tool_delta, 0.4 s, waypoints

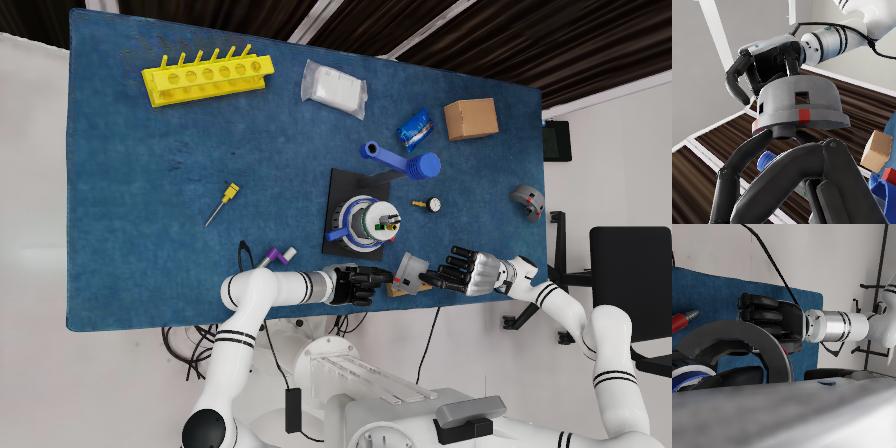R 515 735 -39, -80 57 -15, -57 -82 -7, 32, tips -11 96 120, -29 122 146, -26 72 85, -38 80 64, -56 81 57. L 481 791 -43, 74 -55 38, 57 82 7, 20, tips 22 97 109, 48 120 135, 41 79 83, 54 82 67, 68 86 54. Camera 967, 42 91 6, 91 -42 0

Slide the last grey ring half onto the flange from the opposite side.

R500495475502498501506t500501499i500500500 L500500501500500500480i500499500
